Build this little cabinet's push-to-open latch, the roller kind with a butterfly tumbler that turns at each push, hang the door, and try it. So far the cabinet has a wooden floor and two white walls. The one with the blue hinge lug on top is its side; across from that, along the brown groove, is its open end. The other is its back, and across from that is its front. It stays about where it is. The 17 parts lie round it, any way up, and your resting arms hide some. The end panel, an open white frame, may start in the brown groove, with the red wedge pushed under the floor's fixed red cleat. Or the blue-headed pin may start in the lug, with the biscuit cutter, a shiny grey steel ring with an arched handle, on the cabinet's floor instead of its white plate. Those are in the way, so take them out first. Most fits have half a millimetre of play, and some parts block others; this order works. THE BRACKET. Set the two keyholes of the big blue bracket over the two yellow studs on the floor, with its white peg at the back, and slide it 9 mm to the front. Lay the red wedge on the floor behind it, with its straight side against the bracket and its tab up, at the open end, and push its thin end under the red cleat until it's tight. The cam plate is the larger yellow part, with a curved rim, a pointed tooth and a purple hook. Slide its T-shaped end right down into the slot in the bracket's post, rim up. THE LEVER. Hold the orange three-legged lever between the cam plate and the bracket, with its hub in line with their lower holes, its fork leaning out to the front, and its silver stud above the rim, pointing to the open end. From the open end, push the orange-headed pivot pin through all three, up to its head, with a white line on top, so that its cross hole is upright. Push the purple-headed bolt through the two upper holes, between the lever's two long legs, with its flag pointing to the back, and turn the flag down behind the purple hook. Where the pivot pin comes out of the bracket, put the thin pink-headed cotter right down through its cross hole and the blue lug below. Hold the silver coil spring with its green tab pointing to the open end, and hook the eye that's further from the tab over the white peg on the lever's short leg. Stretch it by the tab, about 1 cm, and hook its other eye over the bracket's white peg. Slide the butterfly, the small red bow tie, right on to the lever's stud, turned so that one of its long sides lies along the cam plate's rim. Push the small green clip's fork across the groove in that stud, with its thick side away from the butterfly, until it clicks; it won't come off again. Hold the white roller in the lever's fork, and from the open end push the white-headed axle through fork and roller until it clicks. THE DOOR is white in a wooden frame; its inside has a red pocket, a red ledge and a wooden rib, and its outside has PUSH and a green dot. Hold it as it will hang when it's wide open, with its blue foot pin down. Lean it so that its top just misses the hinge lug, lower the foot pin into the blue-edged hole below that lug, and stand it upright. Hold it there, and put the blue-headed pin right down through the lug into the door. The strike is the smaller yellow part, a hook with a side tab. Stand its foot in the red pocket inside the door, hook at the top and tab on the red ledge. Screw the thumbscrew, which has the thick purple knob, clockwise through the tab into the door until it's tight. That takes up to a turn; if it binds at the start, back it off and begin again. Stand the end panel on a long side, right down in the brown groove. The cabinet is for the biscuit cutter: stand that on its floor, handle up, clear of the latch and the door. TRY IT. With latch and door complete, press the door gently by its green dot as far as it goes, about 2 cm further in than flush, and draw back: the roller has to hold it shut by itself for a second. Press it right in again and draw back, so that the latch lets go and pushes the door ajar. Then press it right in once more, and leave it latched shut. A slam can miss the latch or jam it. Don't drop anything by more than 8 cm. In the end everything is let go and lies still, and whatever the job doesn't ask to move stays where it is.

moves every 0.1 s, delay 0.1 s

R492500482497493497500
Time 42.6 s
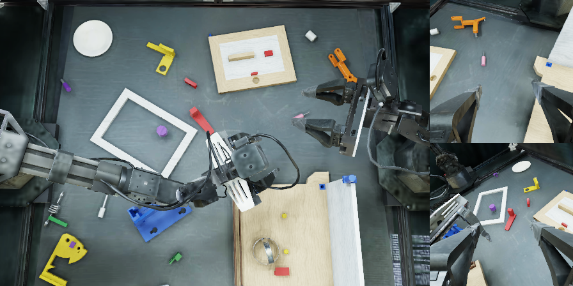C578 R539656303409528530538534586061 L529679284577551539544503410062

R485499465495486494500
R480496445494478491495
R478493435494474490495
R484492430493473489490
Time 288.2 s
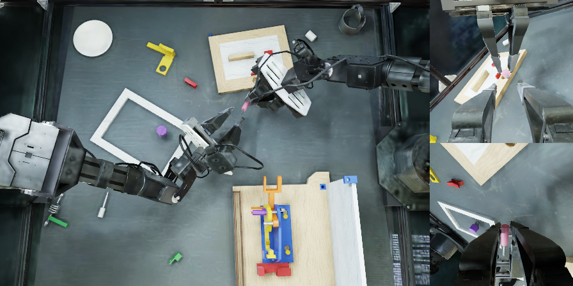C578 R521694318444583500569547445009 L516692311565512575562548438024

L508500506
L507499505
L507500505
L507499505
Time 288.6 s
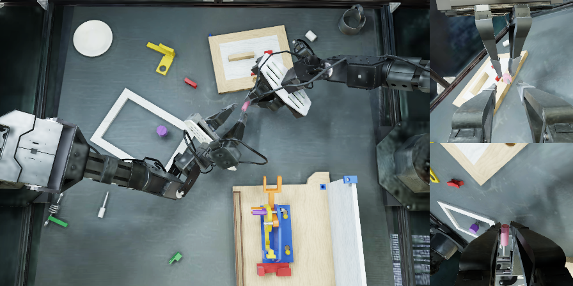C578 R521694318444583500569547445009 L518693313565512575562548438024

L506499504500500500495
L504498502500500500495
L503498500500500500490
L503498499500500500490
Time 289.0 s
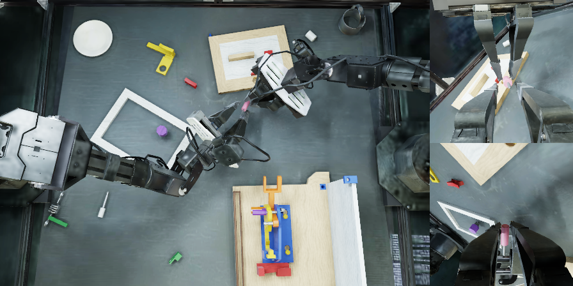C578 R521694318444583500569547445009 L518693314565513575562548438018

L503498499500500500492
L502499500500500500494
L502498500500500500495
L501498500500500500495
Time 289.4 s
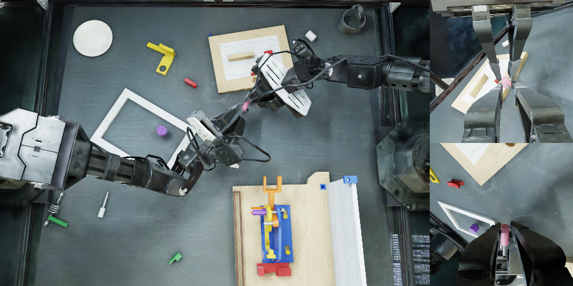C578 R521694318444583501569547445009 L519693314565513575562548438008

L502498500500500500495
L501499500500500500495
L501498500500500500505
hold
L501498500
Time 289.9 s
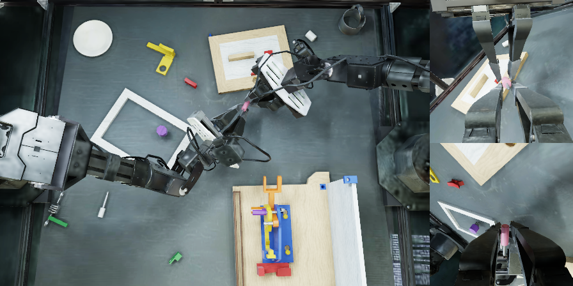C578 R521694318444583500569547445009 L519693314565513575562548438008

L501498500
L501498500
L501498500
L501498500
hold
hold
hold
L501498500
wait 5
L501498500
hold
R501500500500500500514
L501498500
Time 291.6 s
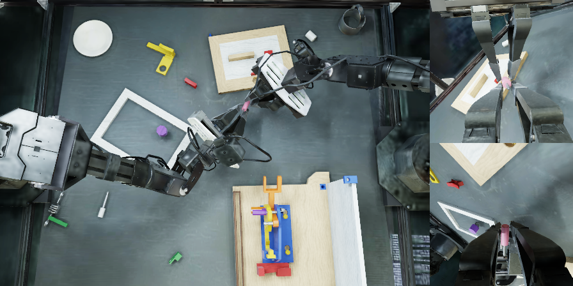C578 R521694318444583500569547445013 L519693314565513575562548438008

L501498499
R501500499500500500495
R501500499500500500495
hold
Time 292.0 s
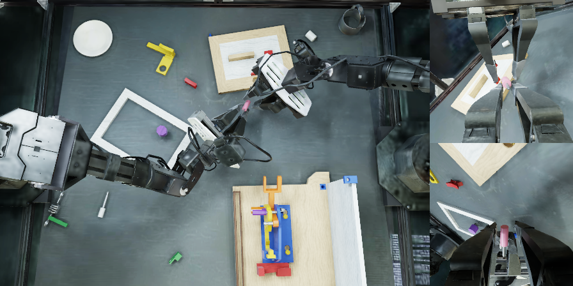C578 R521694318444583500569547445017 L519693314565513575562548438008

hold
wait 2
R504494500
R508488500
R514480499
